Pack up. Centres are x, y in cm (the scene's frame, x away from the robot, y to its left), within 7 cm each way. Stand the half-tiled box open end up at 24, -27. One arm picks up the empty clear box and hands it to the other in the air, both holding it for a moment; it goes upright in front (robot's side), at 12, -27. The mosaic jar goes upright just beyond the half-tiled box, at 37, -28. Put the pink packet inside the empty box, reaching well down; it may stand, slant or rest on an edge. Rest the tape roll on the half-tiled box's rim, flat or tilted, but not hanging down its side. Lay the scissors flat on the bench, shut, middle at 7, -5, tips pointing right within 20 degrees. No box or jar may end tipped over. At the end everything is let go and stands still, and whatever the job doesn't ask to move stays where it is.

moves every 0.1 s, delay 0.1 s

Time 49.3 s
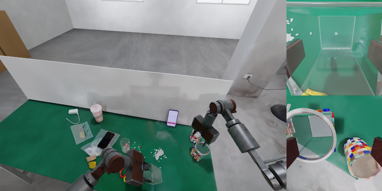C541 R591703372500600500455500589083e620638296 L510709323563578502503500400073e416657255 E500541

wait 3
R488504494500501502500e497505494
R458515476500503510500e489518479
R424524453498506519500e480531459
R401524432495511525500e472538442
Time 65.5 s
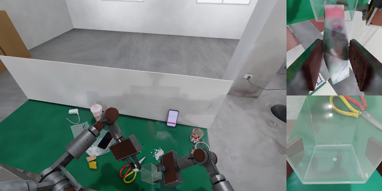C541 R517714324437578500498499600070e594658248 L494687321552563442578437501028e416640293 E500541

L508510500
L509510500
L509511500e497495509
L509510500e494494510
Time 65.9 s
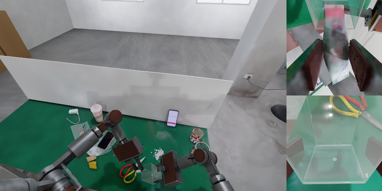C541 R517714324437578500498499600070e594658248 L498692321552563442578437501028e416638295 E500541

L507511501
L508511500
L507508500
L507508500e500494508
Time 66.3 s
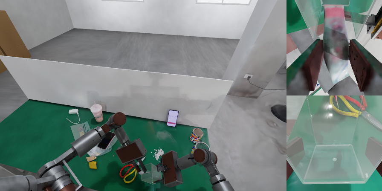C541 R517714324437578500498499600070e594658248 L501696321552563442578437501028e417636298 E500541

L509510500e500492510
L509511501
L508511501
L509510500
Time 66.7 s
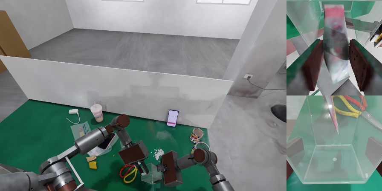C541 R517714324437578500498499600070e594658248 L504701321551563442578437501028e418634301 E500541

L509510500
L507508500e503491509
L506506500e500492509
L503504501
